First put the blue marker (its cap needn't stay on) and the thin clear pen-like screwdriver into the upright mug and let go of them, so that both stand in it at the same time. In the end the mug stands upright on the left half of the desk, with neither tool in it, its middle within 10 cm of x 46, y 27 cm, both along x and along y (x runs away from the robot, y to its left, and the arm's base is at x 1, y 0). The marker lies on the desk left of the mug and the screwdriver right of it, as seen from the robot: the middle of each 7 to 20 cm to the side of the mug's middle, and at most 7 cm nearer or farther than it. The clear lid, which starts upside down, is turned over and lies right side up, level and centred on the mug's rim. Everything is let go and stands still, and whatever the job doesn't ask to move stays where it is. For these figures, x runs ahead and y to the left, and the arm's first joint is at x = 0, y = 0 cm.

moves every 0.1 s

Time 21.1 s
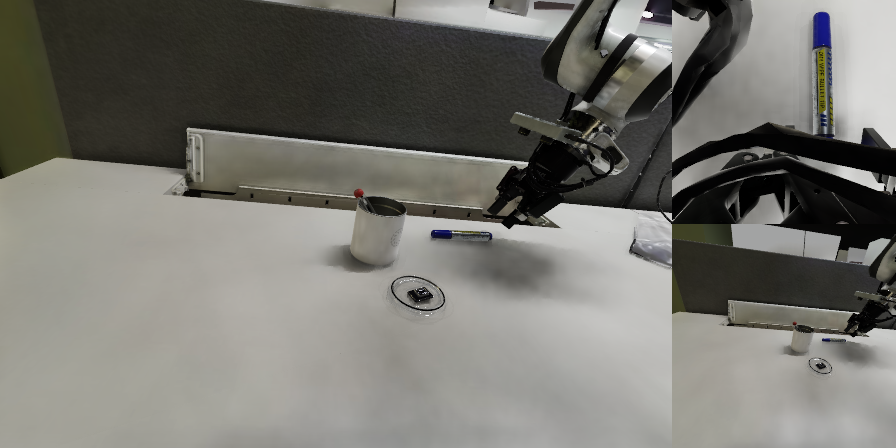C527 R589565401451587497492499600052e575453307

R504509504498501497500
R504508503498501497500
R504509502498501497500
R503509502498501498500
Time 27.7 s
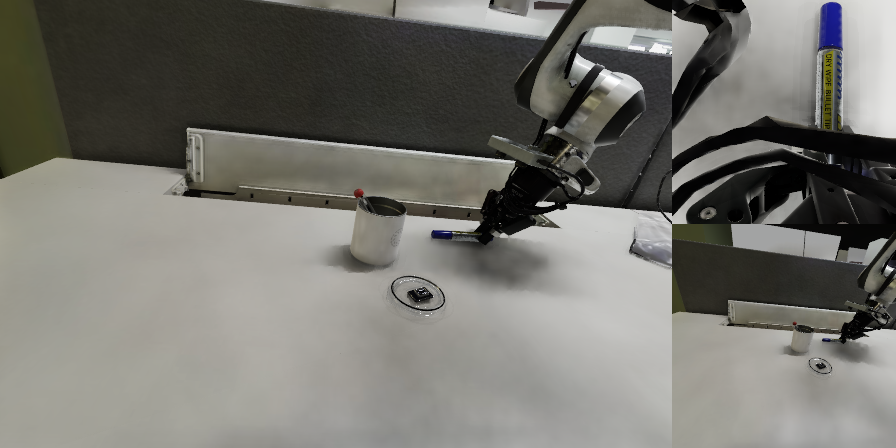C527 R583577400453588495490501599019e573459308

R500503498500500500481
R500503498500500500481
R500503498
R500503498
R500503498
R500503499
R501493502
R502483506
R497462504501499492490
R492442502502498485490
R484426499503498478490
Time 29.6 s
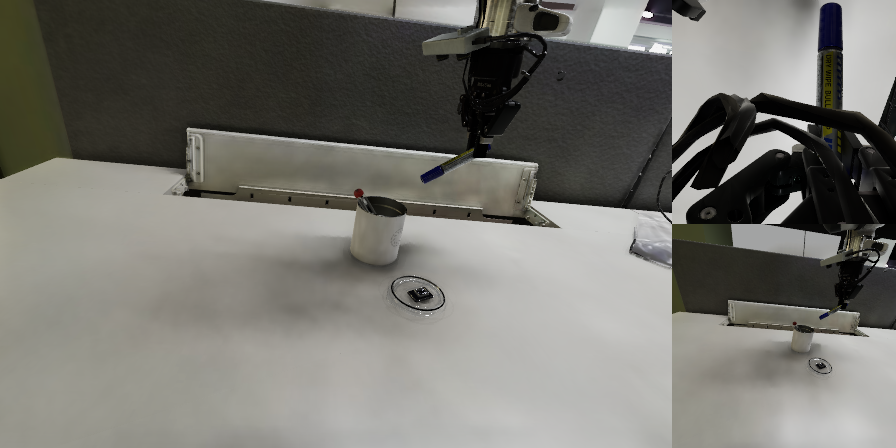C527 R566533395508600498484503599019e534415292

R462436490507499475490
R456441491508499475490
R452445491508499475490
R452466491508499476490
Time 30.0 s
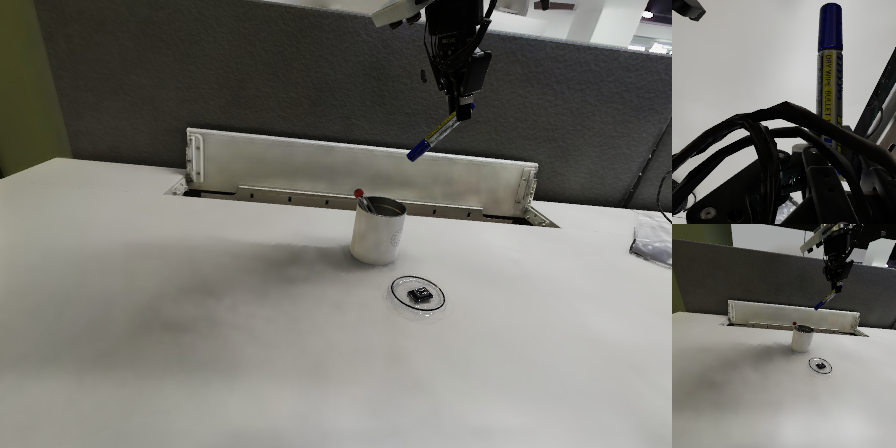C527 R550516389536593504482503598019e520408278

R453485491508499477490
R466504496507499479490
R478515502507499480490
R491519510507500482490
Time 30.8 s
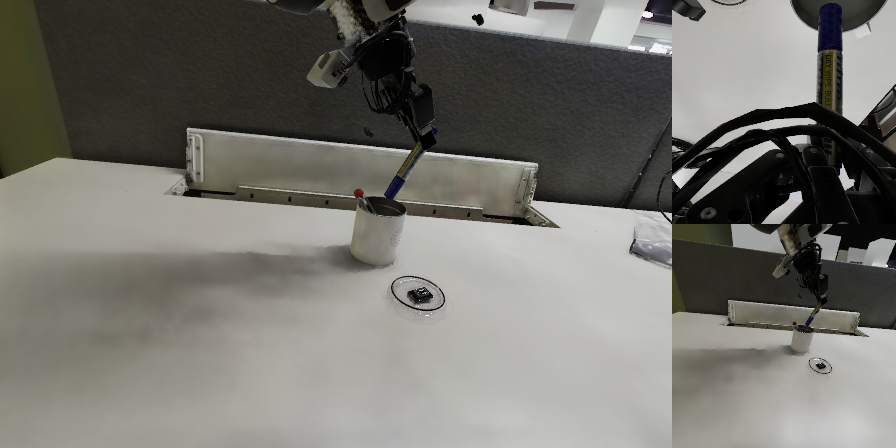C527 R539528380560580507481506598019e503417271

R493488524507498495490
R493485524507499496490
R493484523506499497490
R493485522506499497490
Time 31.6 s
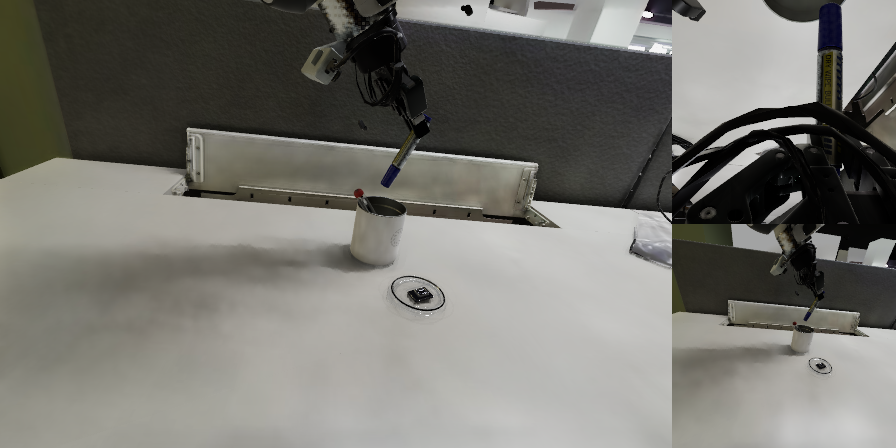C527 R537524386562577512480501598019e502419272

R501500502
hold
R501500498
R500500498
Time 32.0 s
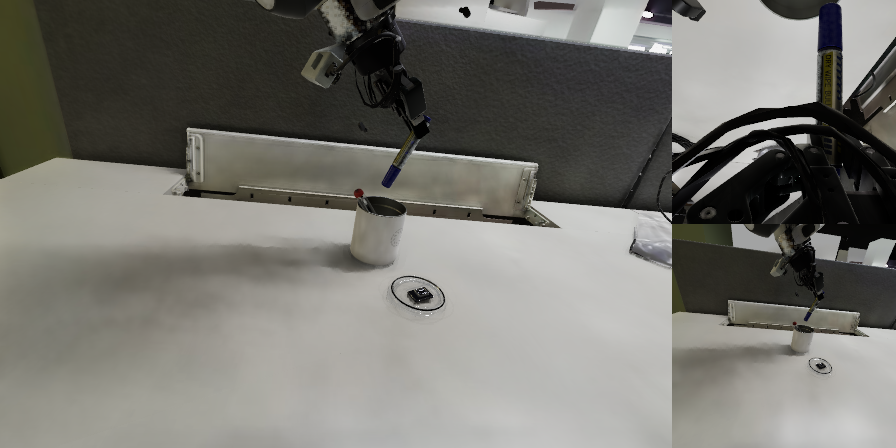C527 R537524387563576513480500598019e501420272

R500499498
R500499498
R500499498
R500499498
R499500498
R499500498
R499500498
R499500498
R499500498
R499500498
R499500498
hold
R497513498500498500490
R495527498500496501490
R492541497500496500490
R491551499500496500490
R495544502
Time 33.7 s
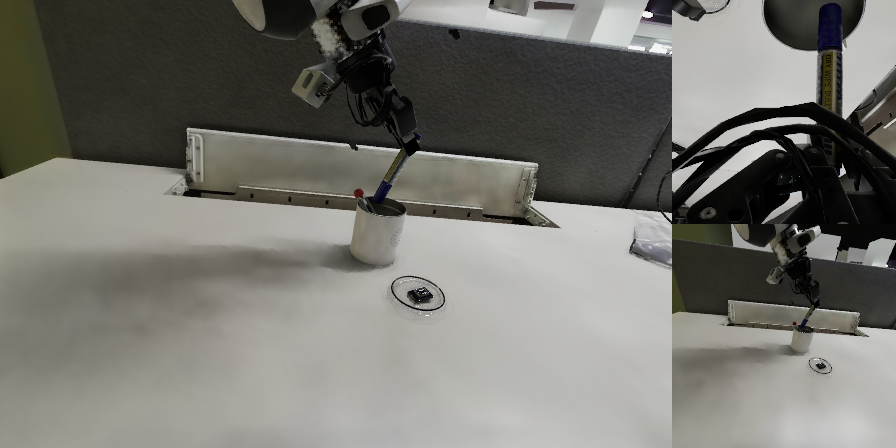C527 R534532384562577513477502597019e500422272

R496543505
R497540507
R496537508
R496532509
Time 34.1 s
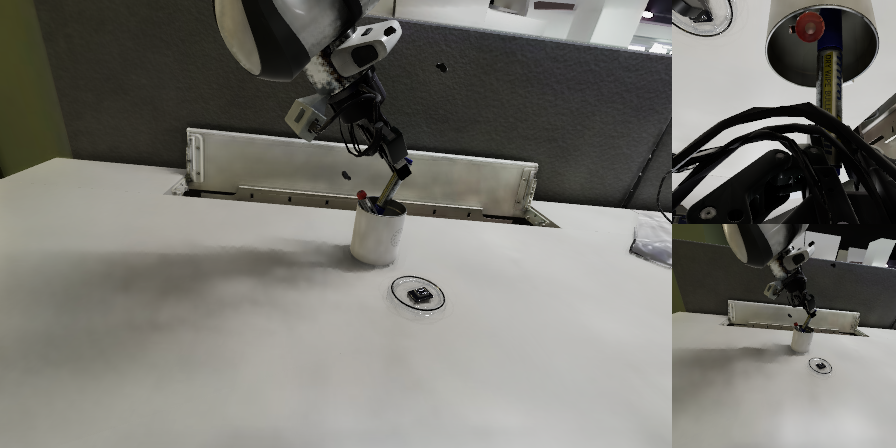C527 R532542382563576513476503597019e498426274

R496529510
R497526510503501501490
R497525510503501502490
R498523510502501502490
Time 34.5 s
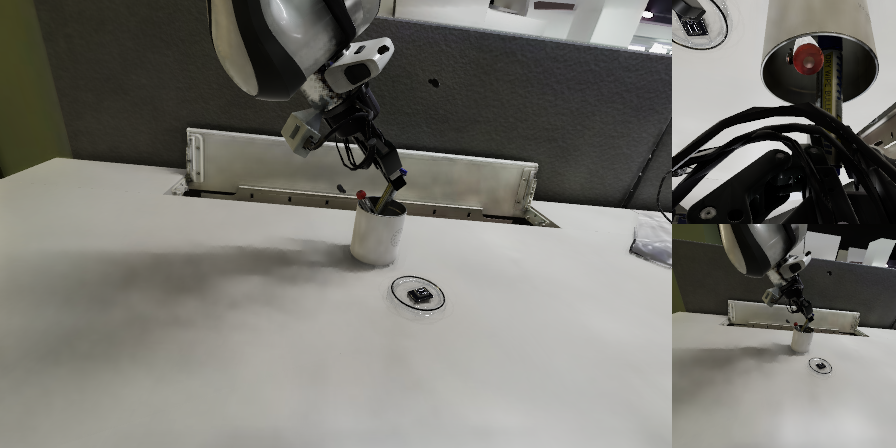C527 R531546383564576514476502597019e497429275

R499522509
R499522509
R499523508502501502490
R498523508502501502490
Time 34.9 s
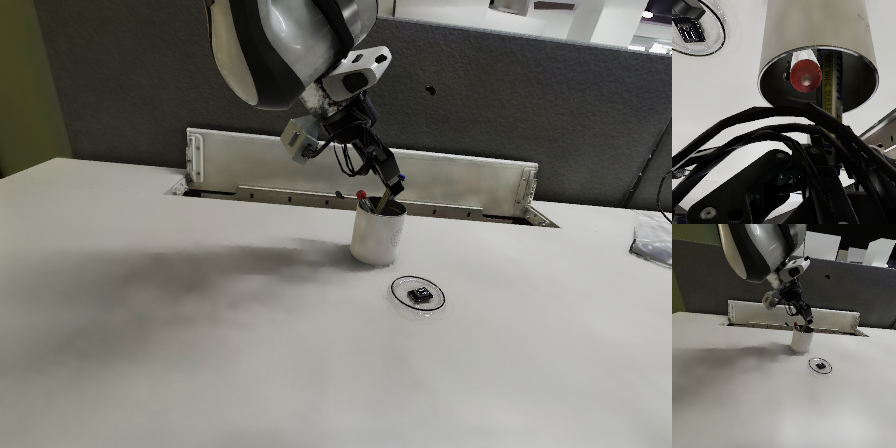C527 R531548383564576514475503597019e497431276

R499521508502501502490
R499518508502501502490
R500516508502501503490
R500515508502501503490
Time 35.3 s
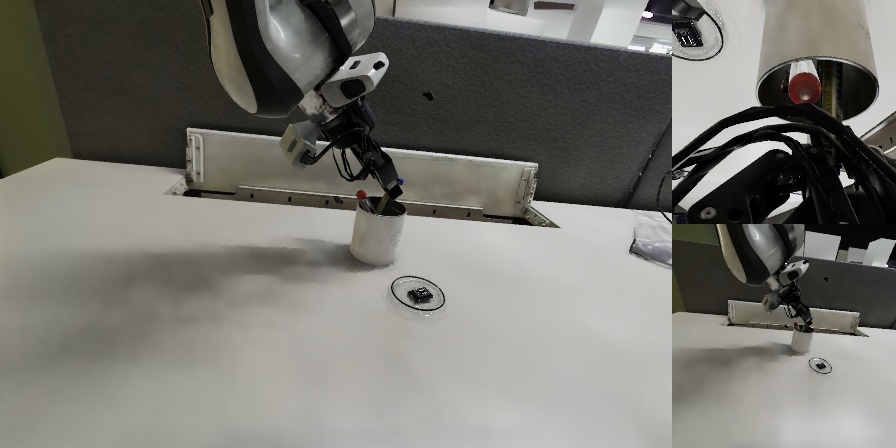C527 R531550383564575515475502597019e497432276

R500514507501501503490
R500514507501501503490
R500513506
R500510505
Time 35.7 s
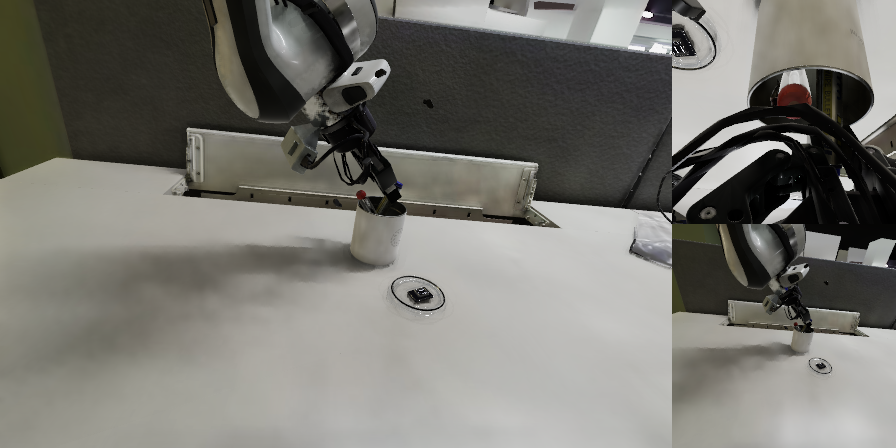C527 R531552384563576515477501597019e497434277

R500506503
R498505502
R498505501
R498504500
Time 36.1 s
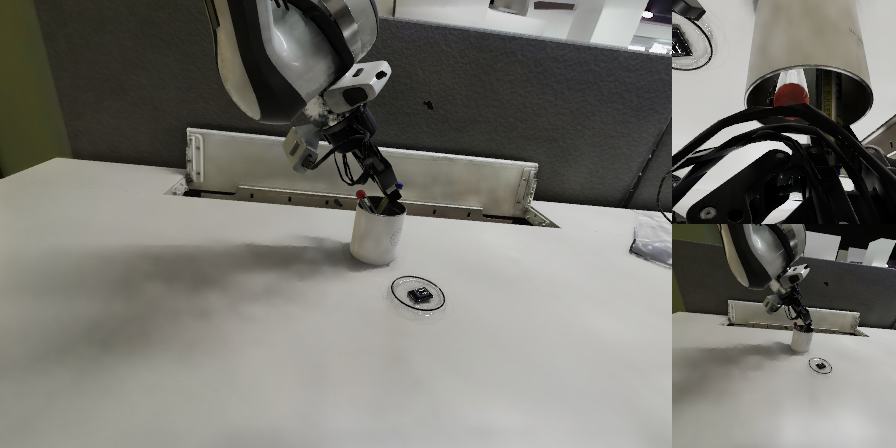C527 R531552385563577515477501597019e497434278

R498504500
R498504500
R498504500500499500521
R498504500500499500521
R498504500500499500521
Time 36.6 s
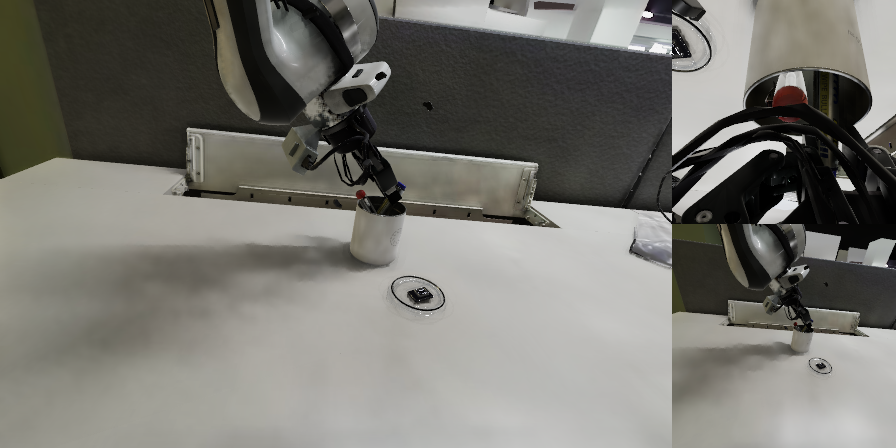C527 R531553385562577515477500597032e497435278

R499503499500499500514
R500502499
R500501498
R500501498
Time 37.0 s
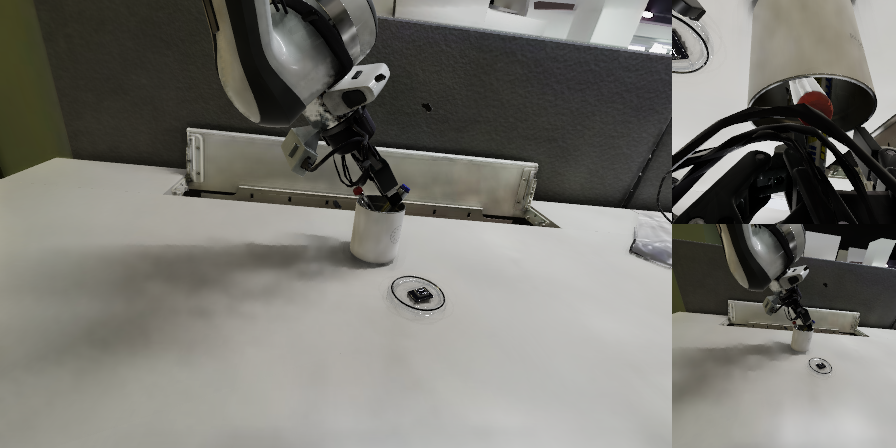C527 R531553385562577515476500597040e497435278

R500501498
R500501498
R500501498
R500501498
R500501498
R489488495
R478474492
R478467489497497506500
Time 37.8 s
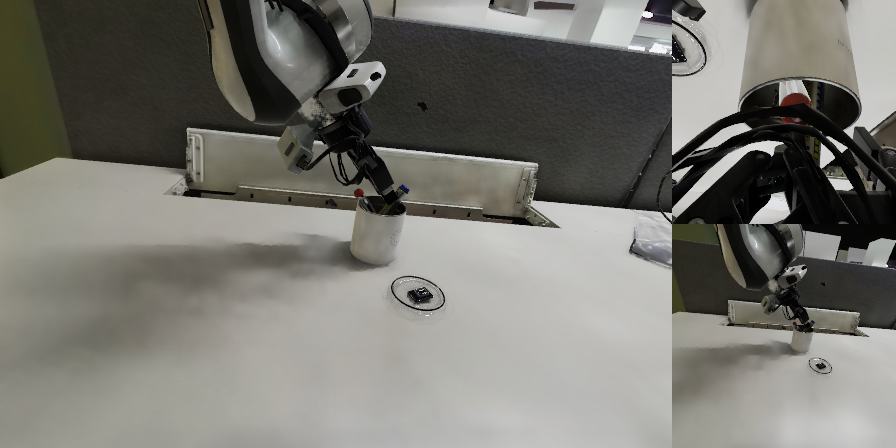C527 R529552386562577516475499597040e497435277

R483461485495495512500
R494458479493493517500
R504459474491492521500
R510466466490491523500
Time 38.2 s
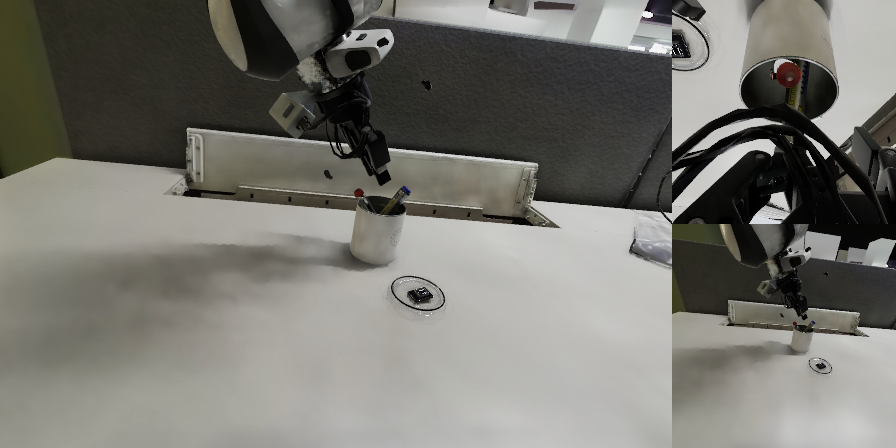C527 R525544386550585518468499595040e502424275

R510473460489491525500
R509484457489490525500
R508491456488490525500
R505499460489490523500
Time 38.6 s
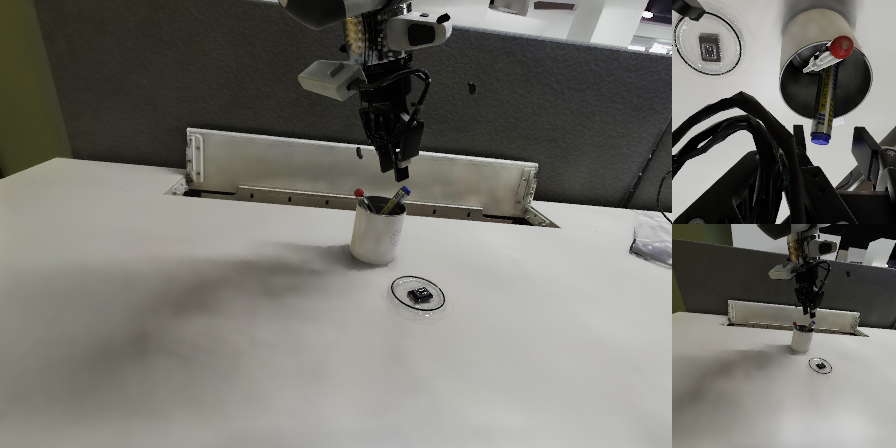C527 R529541379528595512459501591040e515410276

R503504465489490521500
R500506472491491518500
R498507477492491516500
R496505481493493513500
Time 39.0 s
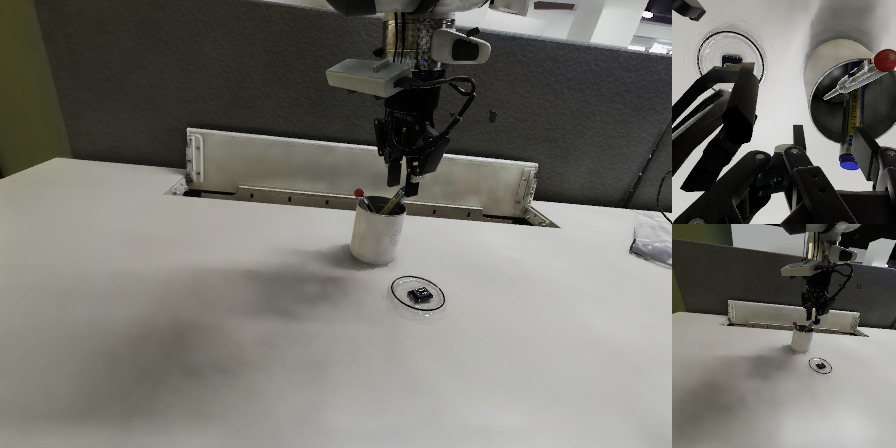C527 R531545374512599505453501588040e525406279

R494503483494493511500
R493499485495495509500
R493497487496496507500
R493494488497497505500
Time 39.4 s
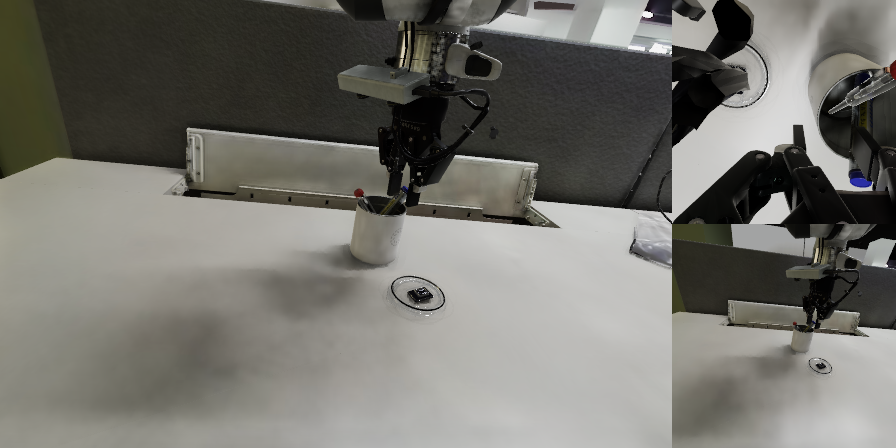C527 R532548372503600502449500586040e529407282

R493493489497497503500
R493492489498498502500
R493491490498498502500
R493491490498498502500
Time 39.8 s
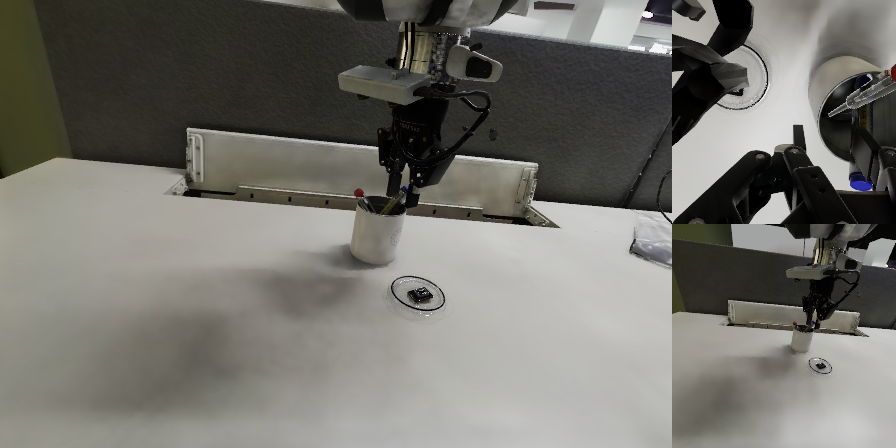C527 R531549372502600501448500586040e530407282

R494491490498498502500
R495491490498498502500
R497492491
R500494492
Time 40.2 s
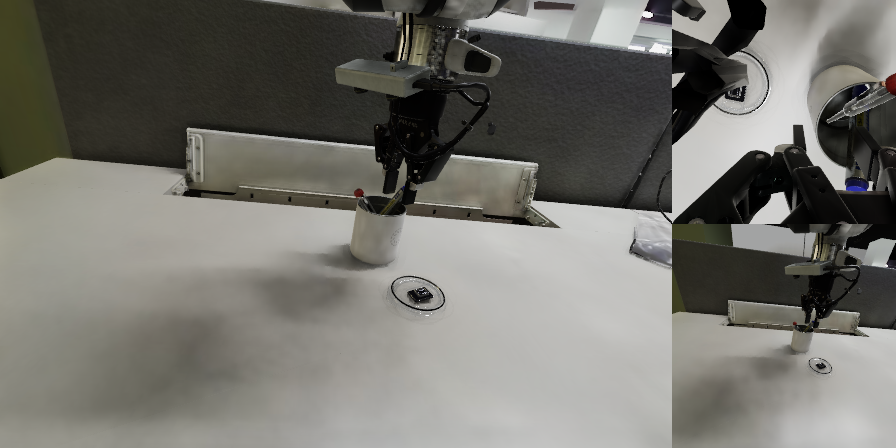C527 R530547371500600500447500585040e530405281

R501497494
R502500496
R501502499
R501502501
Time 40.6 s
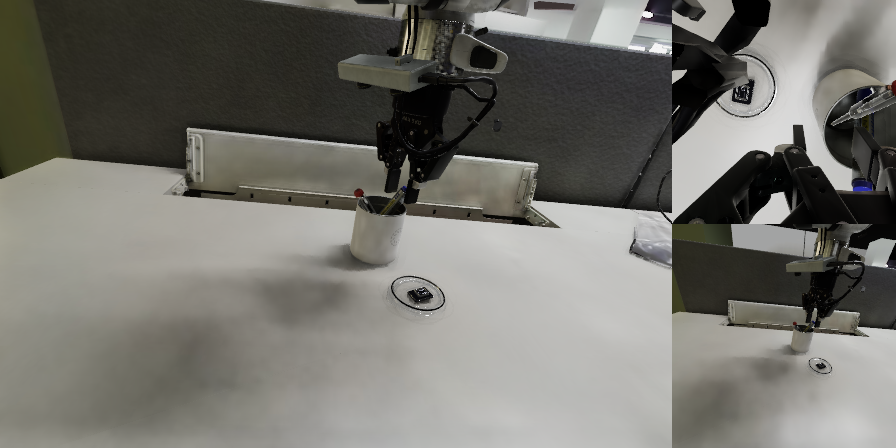C527 R530546369499600499447500585040e531404280

R500502502
R501502503
R501502503
R501502503
R501502503
R501502503
R501502503
R501502503
R501502503
R501502503
R501501503
R501501503
R501500503
hold
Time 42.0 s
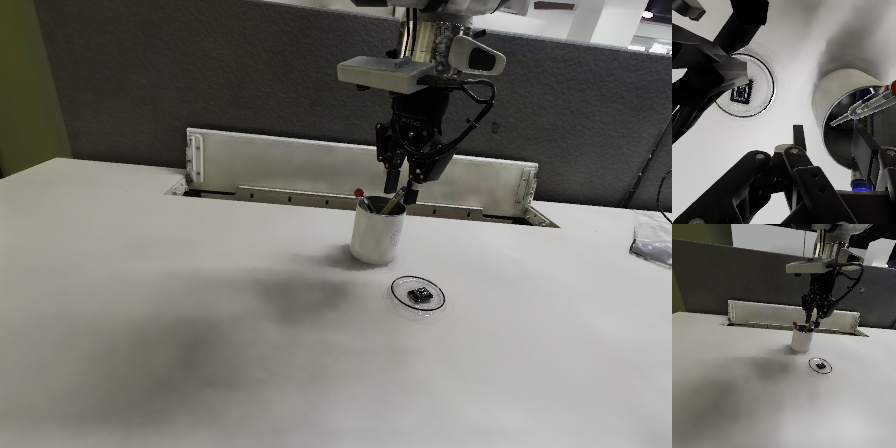C527 R530546369500600500447500585040e531405281

hold
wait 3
R502508502
R503516505
R503524507
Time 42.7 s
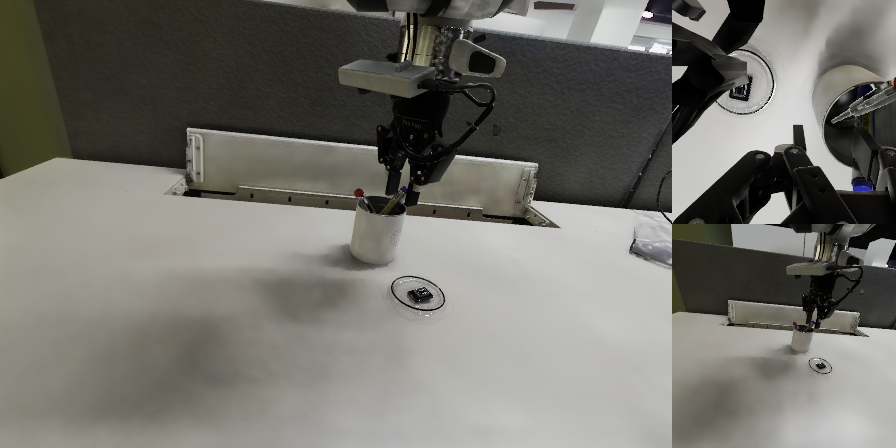C527 R531548370500600500447500585040e531406282

R502529508500501499500
R500531506
R498530504
R496525503
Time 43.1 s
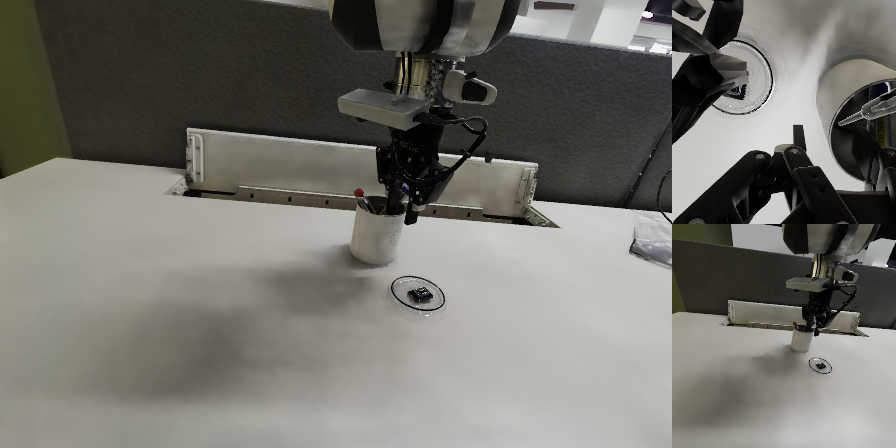C527 R533557371503600499446502584040e529411286

R495519502
R494510502500501503500
R494504502501502503500
R494500501501502503500
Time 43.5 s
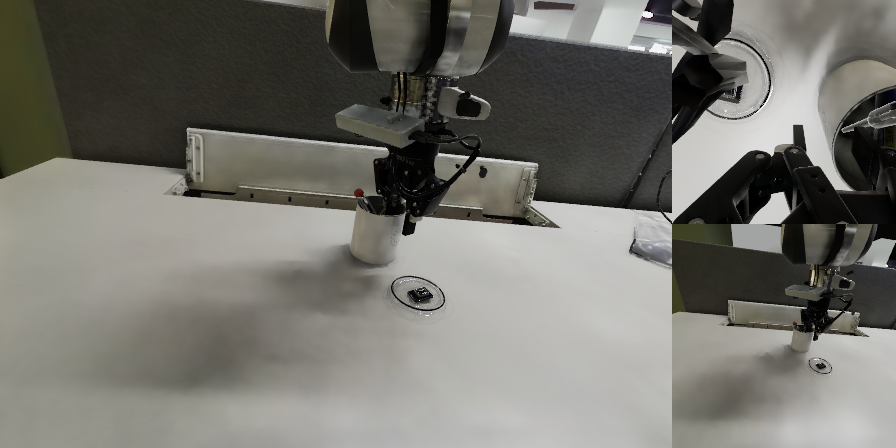C527 R533560371504600499446503584040e529414288

R494499500501502503500
R494499499500502503460
R494499499500502503460
R494499499500501503460
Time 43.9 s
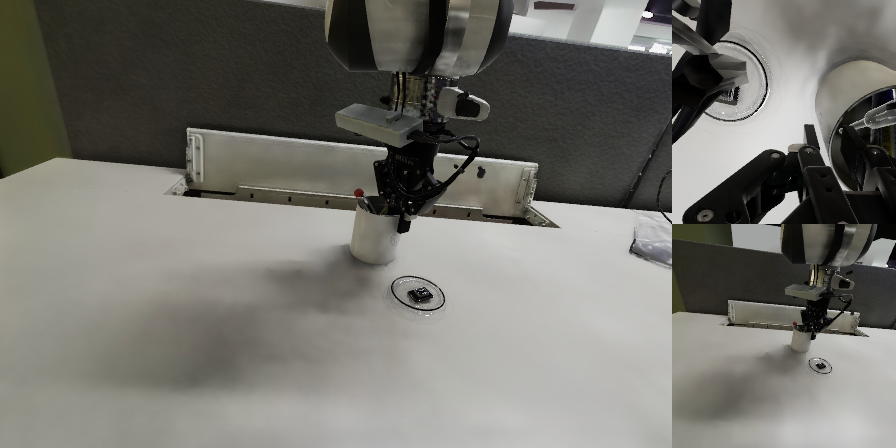C527 R532560372503600500447501585016e529414288

R496499499500500503476
R498499499500500502492
R499499498500500501494
R499499498500500501494
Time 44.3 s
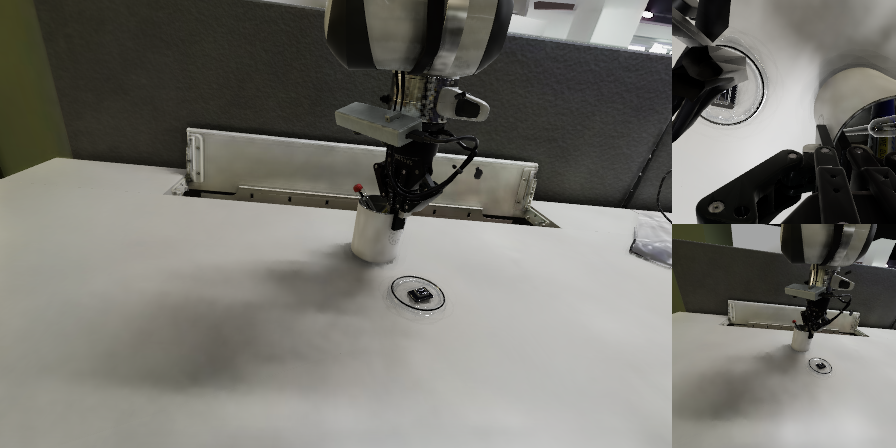C527 R531560372501600500448501585006e529414288

R499499498500499501494
R499499498
R499499498
R499499498
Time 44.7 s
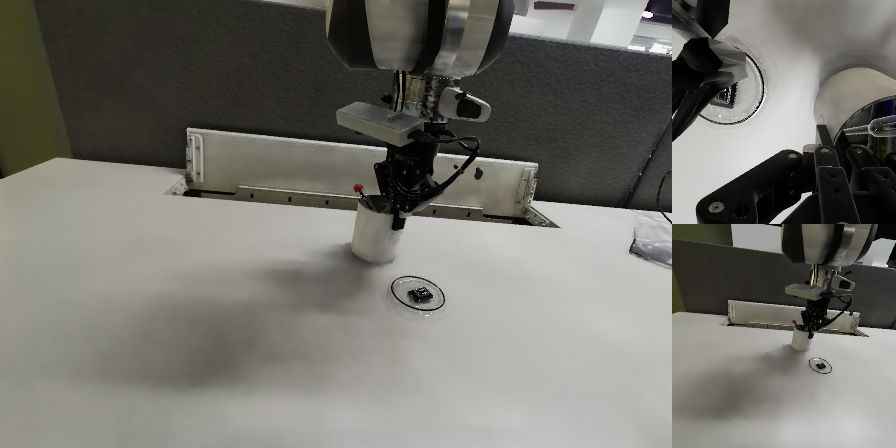C527 R532560372501600500447500585006e529414288

R499499498
R499492498
R499485498
R500479498
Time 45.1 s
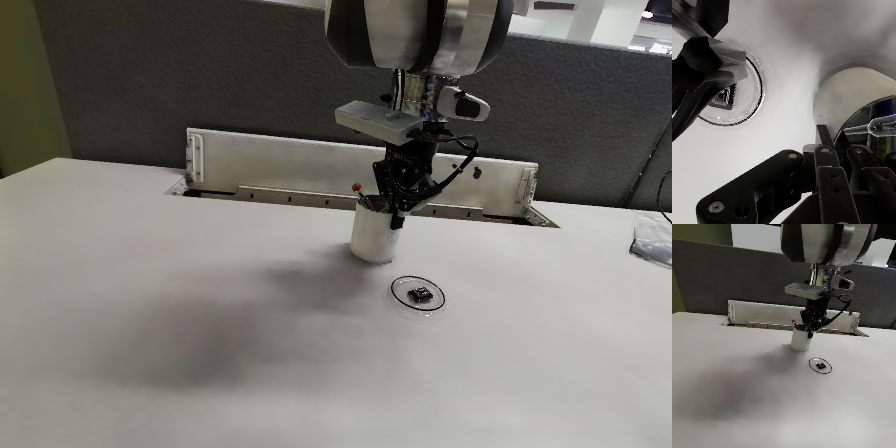C527 R531560372500600501447500585006e530413288

R501473498
R495465493499493499494
R489459488499485498494
R481460483499479498494
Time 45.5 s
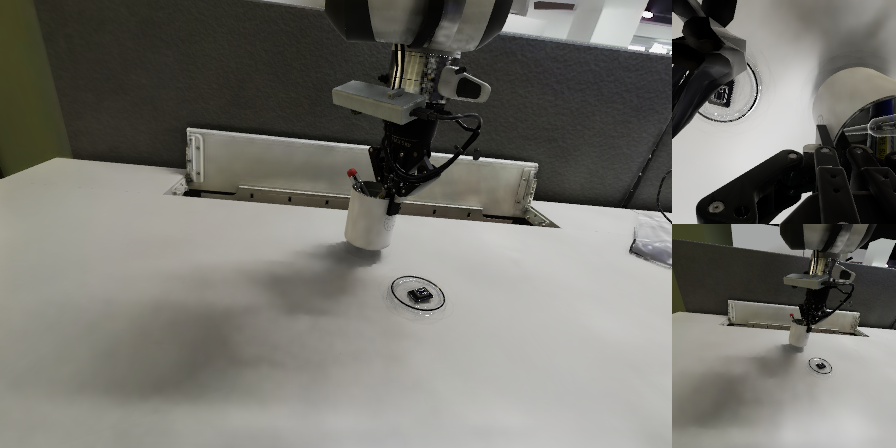C527 R528554372498600501443498582006e530410286

R476464479499476497494
R473471475499475497494
R471478474499474496494
R471484474499474496494
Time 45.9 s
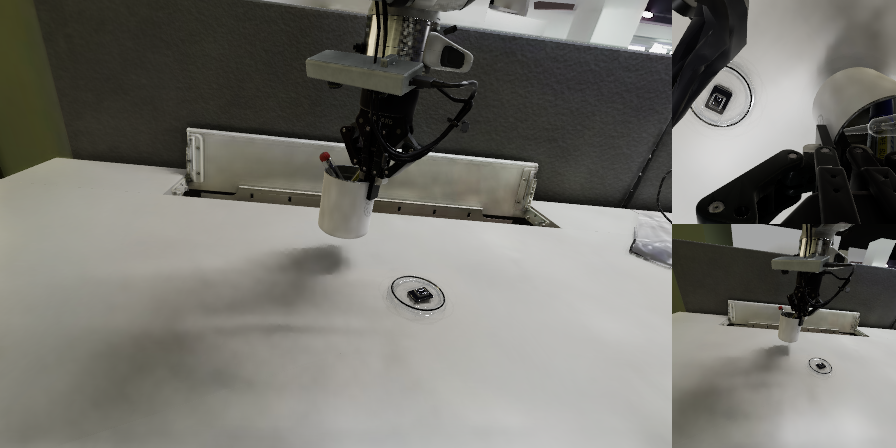C527 R516546366497600500423498563006e530404279

R471488476500474496494
R471492477500474496494
R472495479501475496494
R472499481501475497494
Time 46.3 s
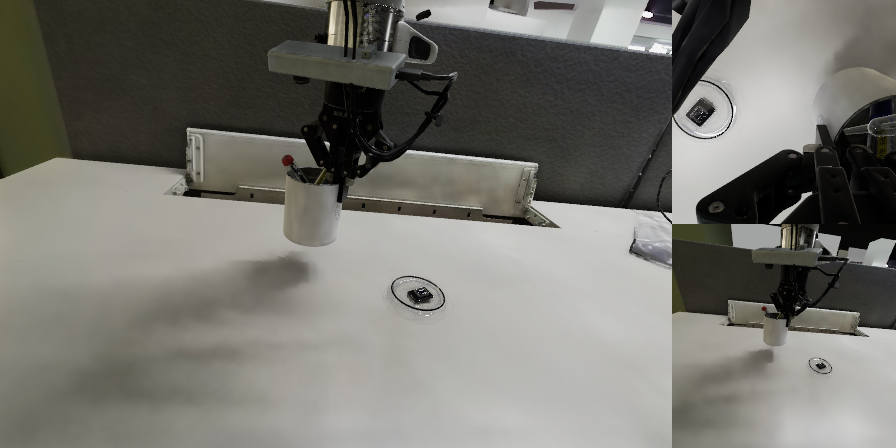C527 R505545359498600499409499541006e528402276

R472502482502474497494
R473506484502474497494
R474510485502474497494
R478518488502475497494
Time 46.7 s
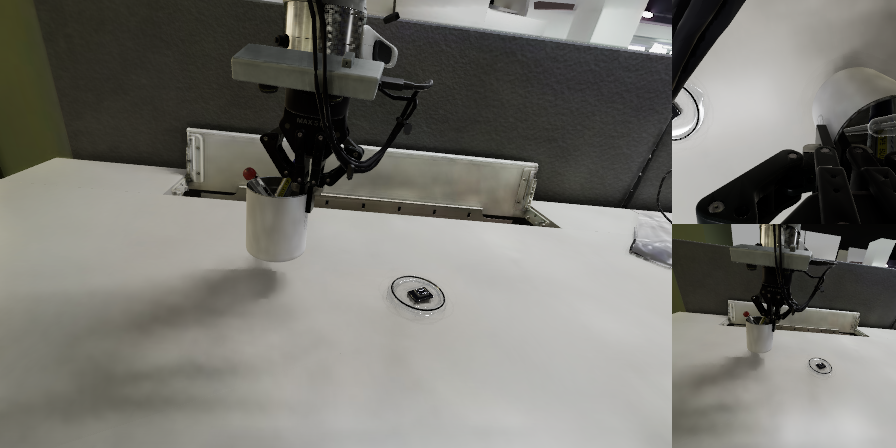C527 R494548352497600498401498516006e526402275

R484523492502477496494
R491524497502481496494
R498525503502488496494
R502523507502493497494
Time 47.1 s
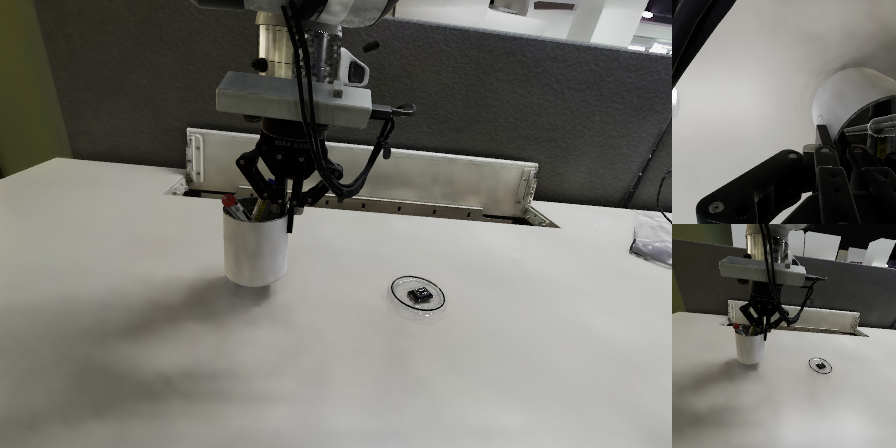C527 R489554349498600498400498499006e523405276

R504520509502497497494
R504513511502498497494
R503511511502498497494
R502510511502498497494
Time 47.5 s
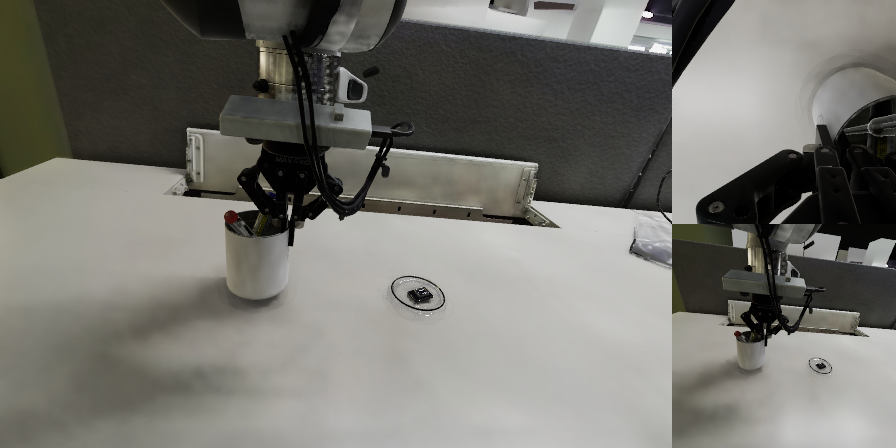C527 R490558348499600498400498498006e522407278

R502510511502499497494
R502511511502499498494
R502512511502499498494
R502512511502499498494
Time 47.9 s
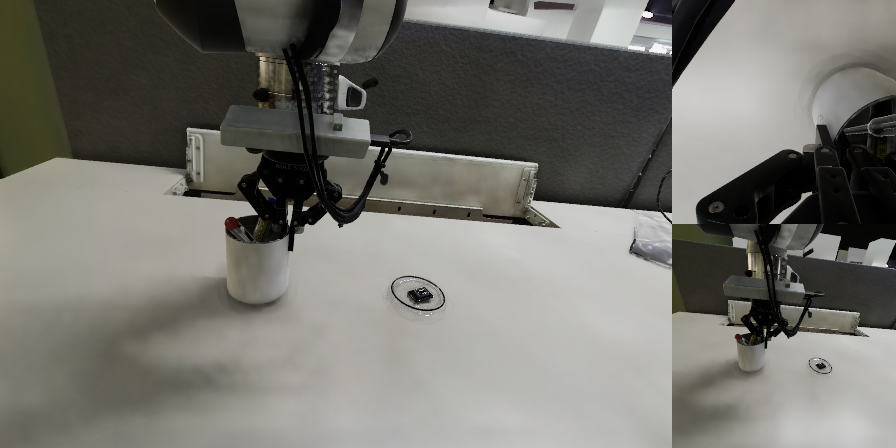C527 R490560348499600499400499498006e522408279

R502510511502499498494
R502508510
R502508510
R502508509
R502508509
R502508509
